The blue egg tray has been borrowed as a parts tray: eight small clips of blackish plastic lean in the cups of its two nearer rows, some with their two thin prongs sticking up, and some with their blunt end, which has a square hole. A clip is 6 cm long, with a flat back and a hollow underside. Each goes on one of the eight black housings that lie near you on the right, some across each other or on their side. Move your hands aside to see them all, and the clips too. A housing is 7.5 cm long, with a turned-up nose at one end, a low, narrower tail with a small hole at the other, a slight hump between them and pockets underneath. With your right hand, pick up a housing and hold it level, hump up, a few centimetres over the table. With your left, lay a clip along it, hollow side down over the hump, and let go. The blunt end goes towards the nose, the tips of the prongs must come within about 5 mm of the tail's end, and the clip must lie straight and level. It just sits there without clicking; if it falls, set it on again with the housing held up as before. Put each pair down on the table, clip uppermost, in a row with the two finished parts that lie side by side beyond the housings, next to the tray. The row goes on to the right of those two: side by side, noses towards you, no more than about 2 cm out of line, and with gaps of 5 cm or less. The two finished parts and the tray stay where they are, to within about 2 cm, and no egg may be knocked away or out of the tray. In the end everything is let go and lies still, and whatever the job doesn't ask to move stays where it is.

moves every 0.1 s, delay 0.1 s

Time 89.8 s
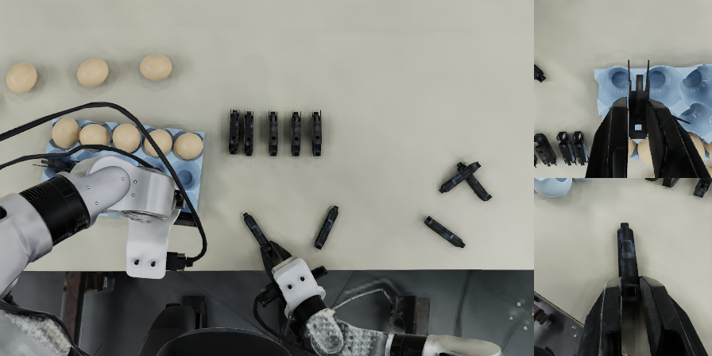C580 R512713260452540578585498553013e571668219 L472691270498600496401499514013e441621250

R501497500 L508501494496523502490
R500493500500499499490 L508501494496523502490
R497488501500493500490 L507501494496523502490
R494485502500489501490 L507502494496524502490
R491488502500483501490 L507502494496524503490
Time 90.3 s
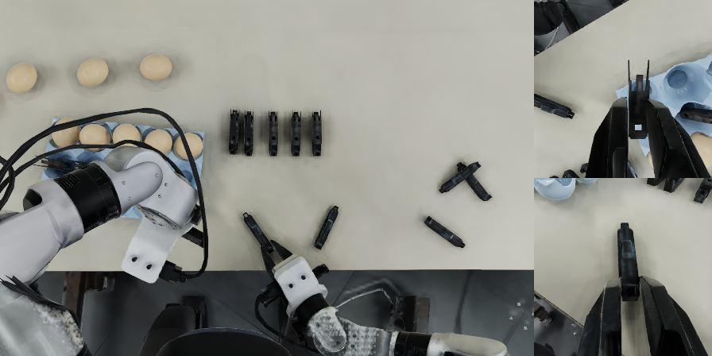C580 R512710261448540575581497558013e572665221 L477693267492599490414498551013e448623255

R488492501499479501490 L507501494497523503490
R489494502500477501490 L507501495497523503490e512510507
R490496502500477500490 L507501495497523503490e512511507
R490496503500478501490 L508501495498523504490
R490494504500478501490 L507500496499523504490
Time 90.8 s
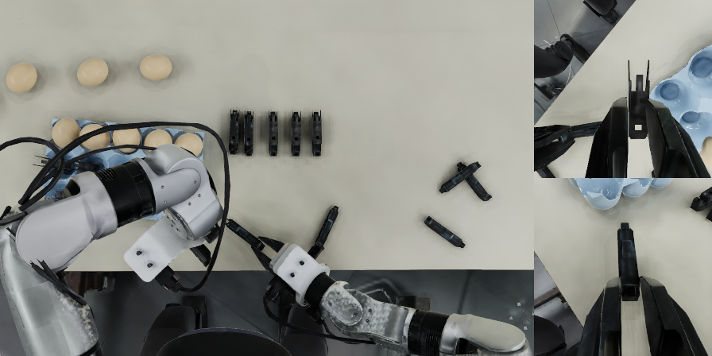C580 R507708262427541555559498581013e574659225 L481694263485598489435499576013e454627258

R491494505500478501490 L507501495499523504490
R492493506501477501490 L507501495498523504490
R492494507501478501490 L507501496499523504490
R491493507501478501490 L506501496499523505490
R492493508501479501490 L506501496500523505490
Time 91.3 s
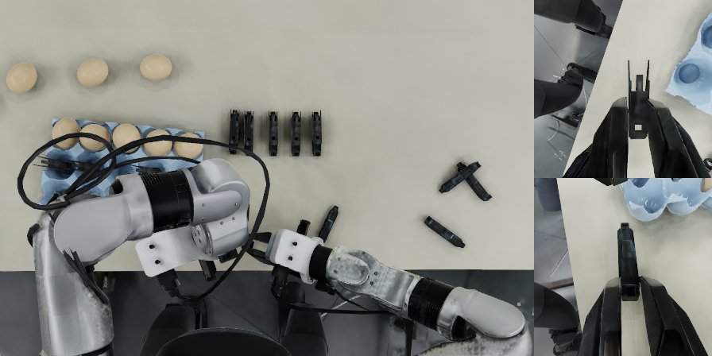C580 R501707263412541524526500597013e572657232 L485695260476597494466498594013e462630259

R493492509502479501490e490505514 L507501496500523505490
R495493509502485501490e492505509 L507502497500518503490
R497493510503491501490 L506504498500513503490e514498498
R499495509503495500490 L506504500501508502490e513495497
R498494509503497501490 L504504502502506502490
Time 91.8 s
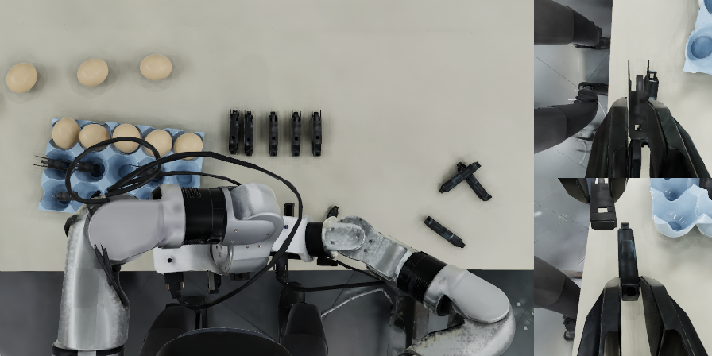C580 R498707263409540499500501600013e569659236 L489697257470595501494497600013e470633259

R498493508503499501490 L503505500500504501490
R498493508503500501490 L504505501
R498493508503501501490 L504504501e508496497
R499493508503501501490 L502502502e506493497
R499495506 L500501503
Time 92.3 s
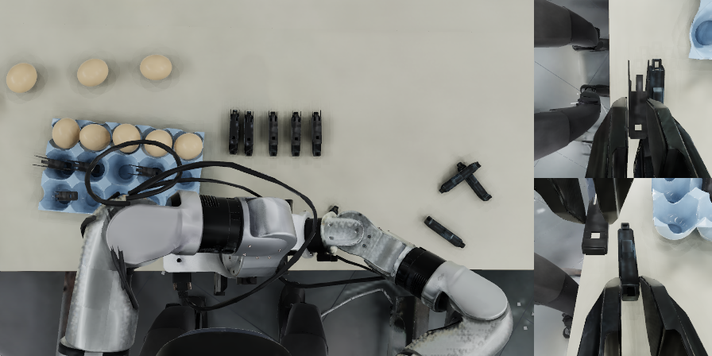C580 R498706264408540499498500600013e568659237 L491698257469595502497497600013e473633259

R500497504
R500498502
R500499502
hold
hold
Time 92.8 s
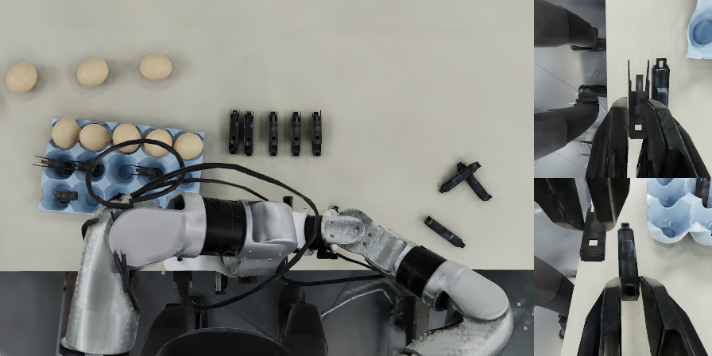C580 R498705265408540499499499600013e568659237 L491699257469595502498497600013e474632258

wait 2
L500501504501500501490
L500501508
L499501512501498502490
L499501513501498502490e504501499
L499501511e505496498
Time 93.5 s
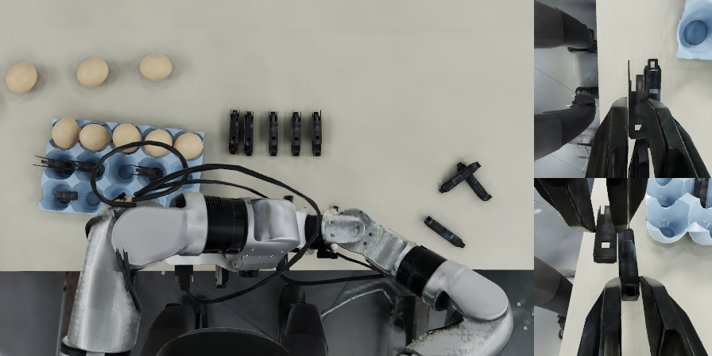C580 R498705265408540500499499600013e568659237 L491699259468595503498496600013e474633259

L499503510
L499505507
L499505505
L499505503e505495497
L500506501e507492496
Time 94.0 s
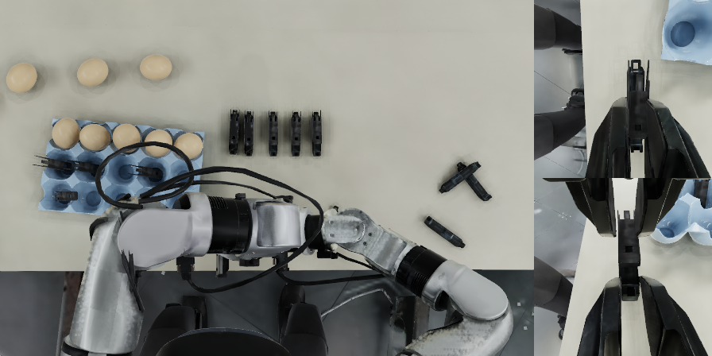C580 R498705265408540500499499600013e568659237 L491700263467594503497495600013e475632258

L499507501
L498507498
L499504499
L499503498e505496497
L499503499e505496497
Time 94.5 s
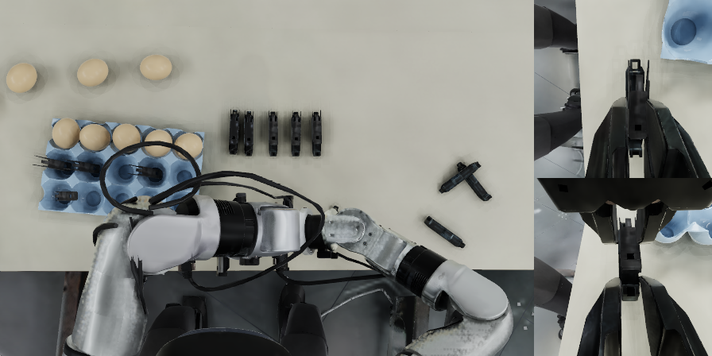C580 R498705266408540500499499600013e568659237 L491702263467594504498495600013e477631257

L499502499
L499502499
hold
hold
L499500500499499501522
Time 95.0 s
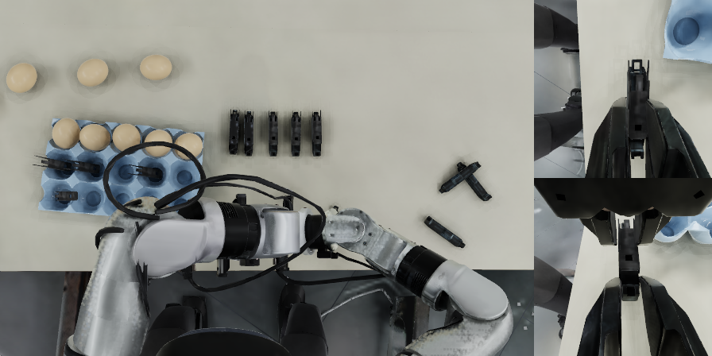C580 R498705266408540500499499600013e568659237 L491702263467594504497495600013e478630257

L499500500500499501522
L499500501500499500516
hold
hold
hold
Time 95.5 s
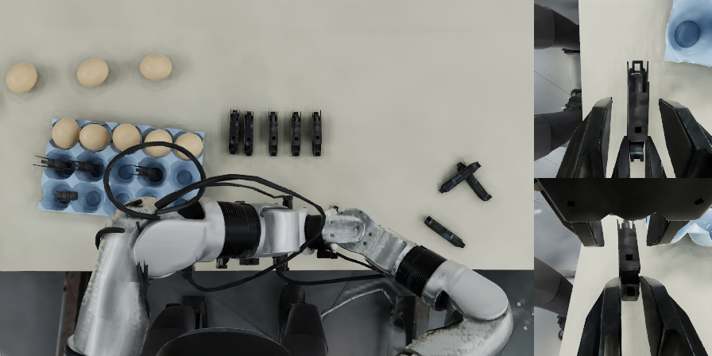C580 R498705265408540500499499600013e568659237 L491703263466594503496496600034e478629257

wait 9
L500496500
L499491500
L497481500
L494473500e497473491
L493475499500496499495e494473490
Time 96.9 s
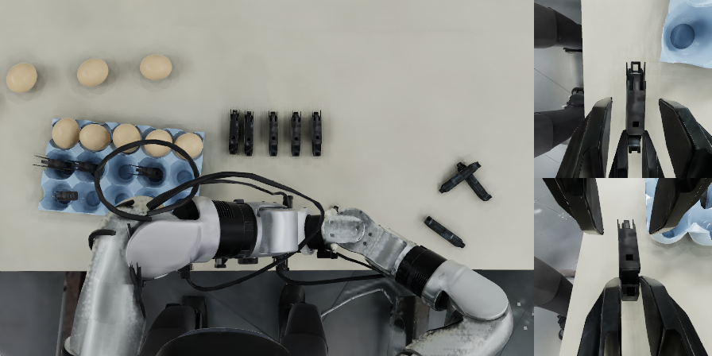C580 R498705265408540500499499600013e568659237 L490697263467594503496495600034e476626256

L493481498500492497495
R501495501500501500490 L493492497499486494500
R502491502500503500490 L495497498500482492500
R508492508500510500490 L495501499501480491500
R513496513500516500490 L496502499502479491500
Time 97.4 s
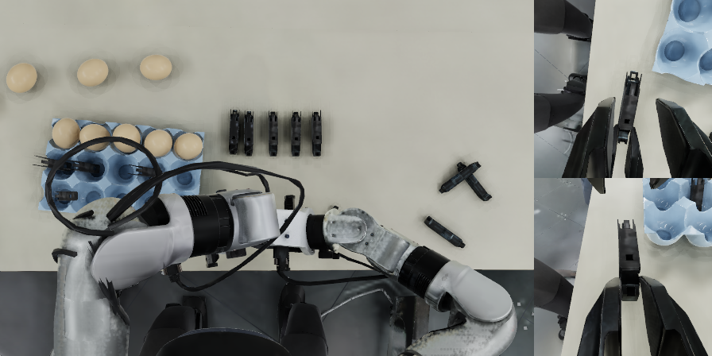C580 R499703267408540504503498600013e570657236 L487692263476597497475497597029e469619254

R518500517499521501490 L496502499503479491500
R519502518499522501490 L496503499504479491500
R519502520500523501490 L496503500504478492500
R519502520500523501490 L496503500505478492500
R520502519500524500490 L496502500506478492500
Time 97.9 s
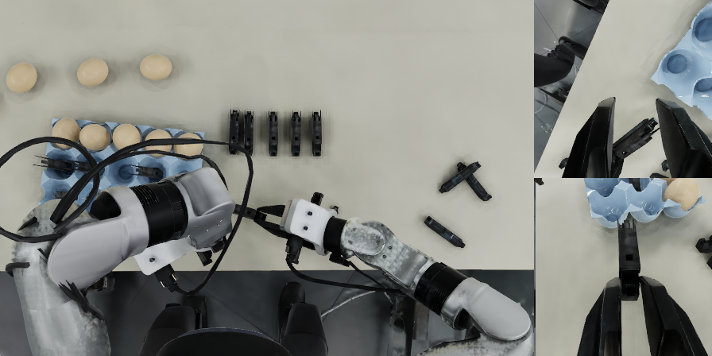C580 R508704273414540530533499595013e573655232 L485693264489599497448497585029e461617254

R521502519500524500490 L496502500506479492500
R522502519500524500490 L496502500506479493500
R522503519500523501490 L496502501506478494500
R522503519500524501490 L496502502506478495500
R522503519500524500490 L495503503505477496500
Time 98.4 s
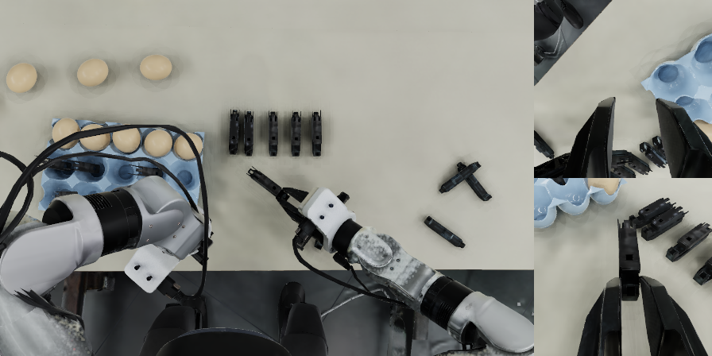C580 R519705282432540562567499574013e574655228 L482694266501600506421497561029e451616252

R522503518499524500490 L495502504504477498500e484507499
R522504518499523500490 L494503505503476498500e485509500
R523505517499523500490 L496502505502477498500
R523505518500523500490e497512496 L496501506503477499500
R525505518500524499490e496513497 L494503505502476500500
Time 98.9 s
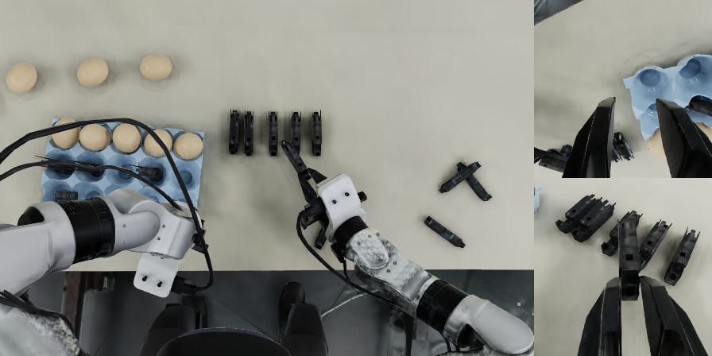C580 R527706288455540580587500549013e574658227 L479695268502599512406498533029e445618251

R525504519500524499490 L493504505502476500500
R526503519500524499490 L493503505502476499500e492509501
R525505518499524499490 L493503505502476499500e492510501
R524508516500522499490 L495502506503476499500
R522510515500520499490 L496501507503477500500
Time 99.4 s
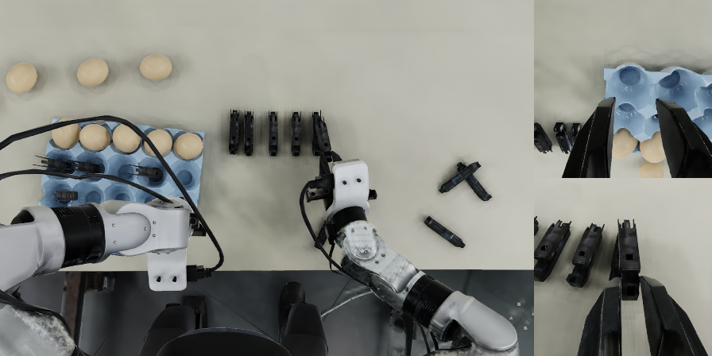C580 R536708295486541590599501515013e571663228 L475696271497599515400498497029e443621251

R516512510501513499490 L495502506503476501500
R511516505500507498490 L495502505502476501500
R507512502501503498490 L495502505503476501500
R504508500 L494502505503476501500
R502504498 L494502506502477500500
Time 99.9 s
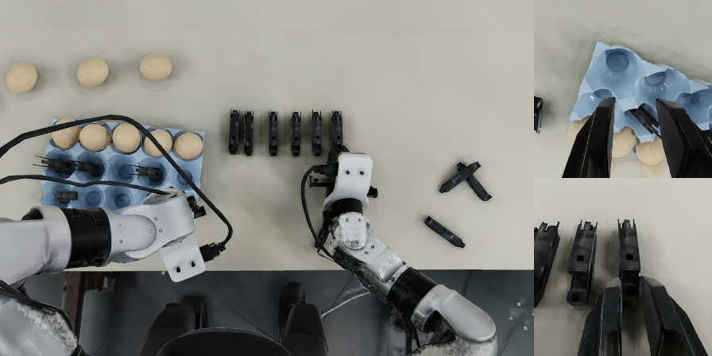C580 R541713299501541591600501499013e567668230 L471697274489598518409498458029e443624253

R501504497 L494502507501477500500
R501504497 L495502509499476499500
R501504497 L495502510498476498500e498512504
R501504497 L495501511497476497500e496512503
R501503497 L496500513498477496500
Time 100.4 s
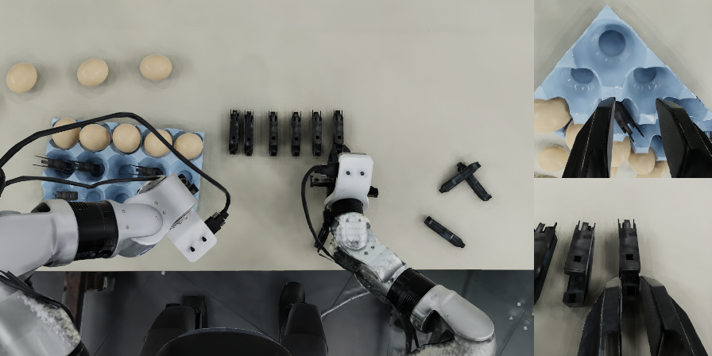C580 R541713299501540592600500499013e567669229 L467699277485598511430497429029e444627254

R500503498 L497499514498477495500
R500503498 L497500513498477495500
R500503498 L497500512498477495500
R500502498 L497500512498477495500
R500502498 L498500512499478494500
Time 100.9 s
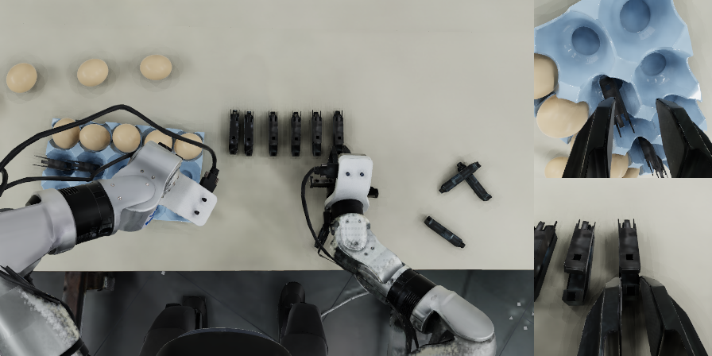C580 R541713298501540592600500499013e567669229 L464700281488599504455498411029e443631255

R500502499 L499500511499480495500
R500502499 L500499509500484496500
R500502499 L500499509500486496500
R500502499 L500499508500487496500
L500499508500487496500
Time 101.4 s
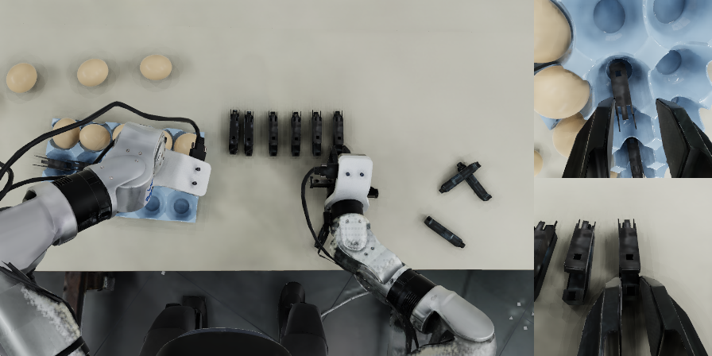C580 R541713298501540592600500499013e567669229 L462701284492600499481498402029e443633255

L501499507501488496500
L502499506501490497500
L503498505501494498500
L503498504501497498500
L504498502
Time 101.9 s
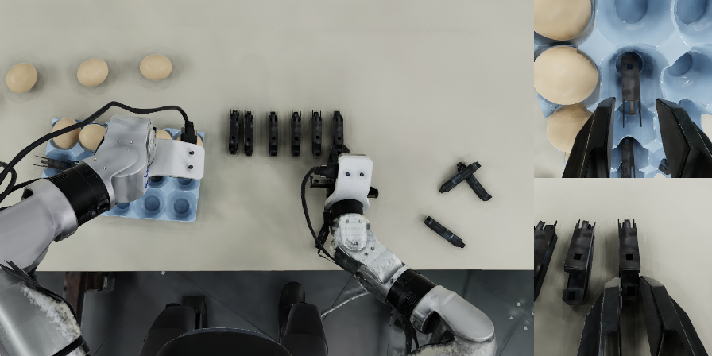C580 R541713298501540592600500499013e567669229 L461702286495600498495498400029e443635256

L504498501
L503498502
L503498501
L503498501
L502499501
hold
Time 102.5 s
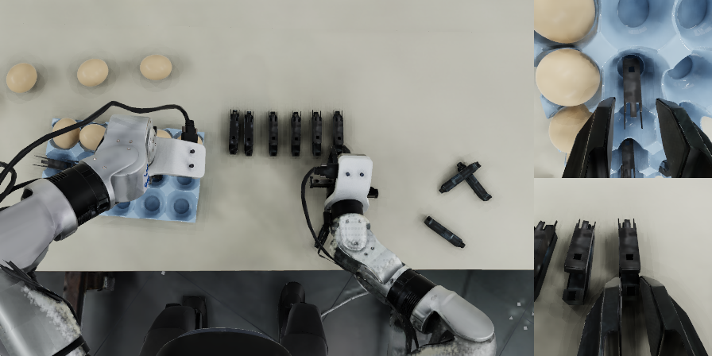C580 R541713298501540592600500499013e567669229 L462702286497600499496498400029e443635256

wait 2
R500501500500500500515 L500501501501500500492
R500501499500500500515 L500503502502499500492
R500501499500500500511 L500506502503498500495
L499509501502498500500
R502496497 L500510500
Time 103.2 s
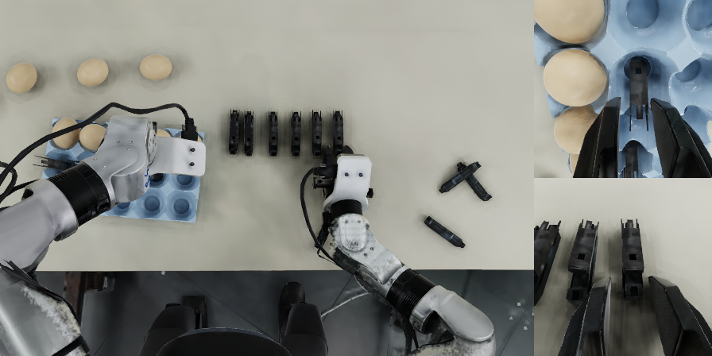C580 R541713298500540592600500500026e567669229 L462703287497600502497502400022e442635256

R502492495 L500510499
R500484488499502500500 L499509500
R499475484500503501500 L499508499
R494474476500507502507 L500506500
R489477471500511503507 L500504500
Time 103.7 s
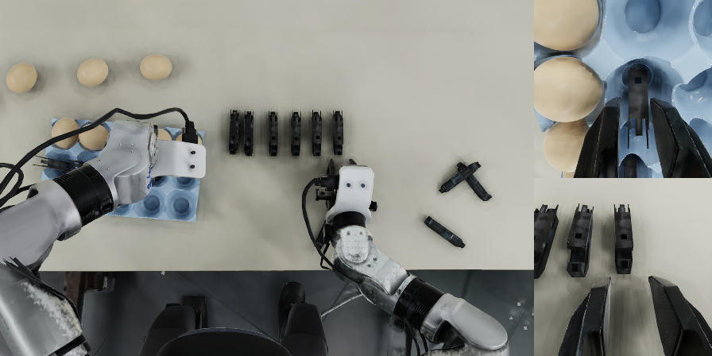C580 R542710290505546589600497496030e570666227 L462706287497600502498502400021e443637256

R490482477501510503500 L499503500
R491485476501511502500 L499502499
R491488472500514502500 L499502499
R489489470499514502500 L499502499
R491490469499515502500 L499502499500500500479
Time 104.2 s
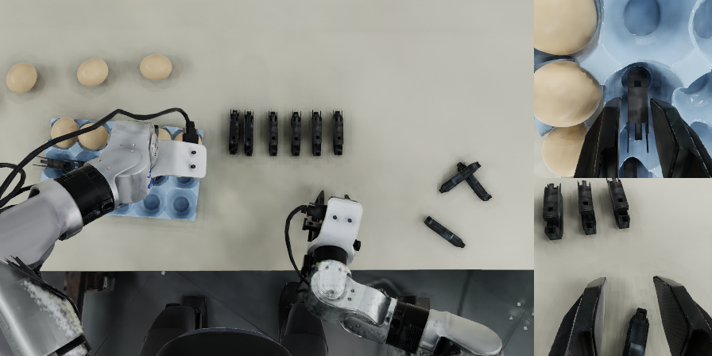C580 R537708274521552583597497477033e567671221 L462707287497600502498502400021e443638256

R492491467499516502500e478534466 L499501499500500500479
R492492470499514502500e470538449 L500501499500500500488
R499486482502512500500 L500501499500500500488
R503483492505510498500 L500501499500500500488
R502487496505506499500
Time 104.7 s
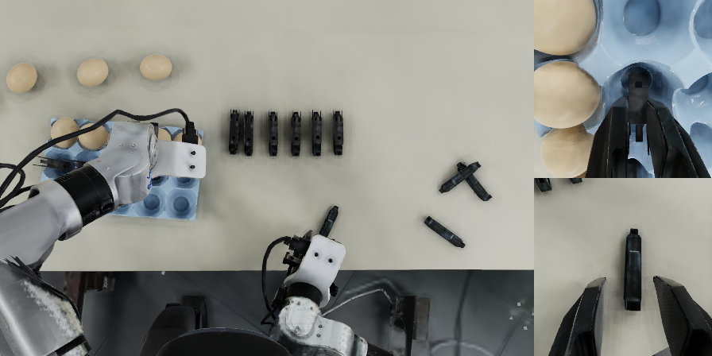C580 R532708259535558573591496460033e558683208 L462707287497600503498503400013e443638256

R502490501505503500500
R502492504504501501500 L500496499
R499494503503501502500 L500491499
R499495502502501503500e490503489 L501481500500501499490
R498495502502501503500e488504486 L502473501
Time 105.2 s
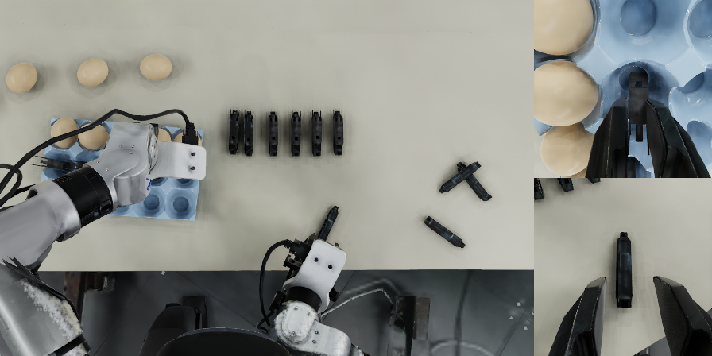C580 R533707259538556574590495458033e554684204 L462705287498600502497502400013e442637256

R500495503503501501500 L510475499499504494490
R500496503 L518481498498507490490
L527486498498511485490
Re486503486 L533488498498513482490
Re484503483 L535490498497513480490
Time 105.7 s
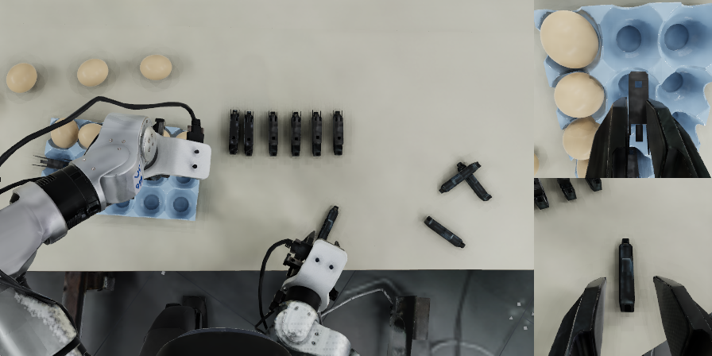C580 R533705260537555575590498457033e552685201 L468698286510600499489501401013e440634254

R502500500 L535492497496513480490
R502499502 L535491498496513480490
L536490498495514480490
L535489498495513481490
L531489499495511482490
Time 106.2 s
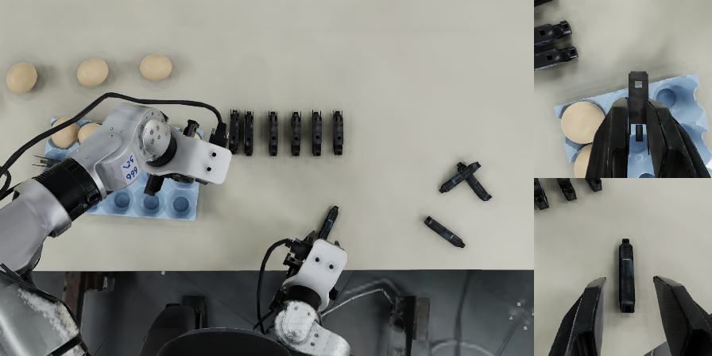C580 R533705260538555575590497457033e549686198 L484696284538591485468498405013e442638256

L524490499496508486490
L520491500497507489490
L517492500497506491490
L515493500497505491490e507511503
L512493500498504492490
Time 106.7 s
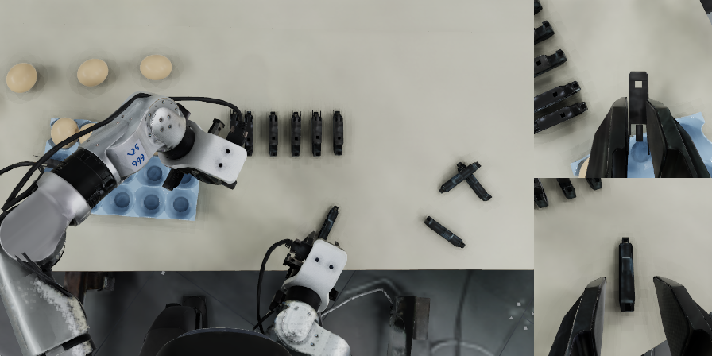C580 R533706260538555575590497457033e548686197 L492695283549583474458497409013e445642258

L511493501499504494490
L508493502500503496490
L508495501499502496490
L508495500498503495490
L510495499498503494490
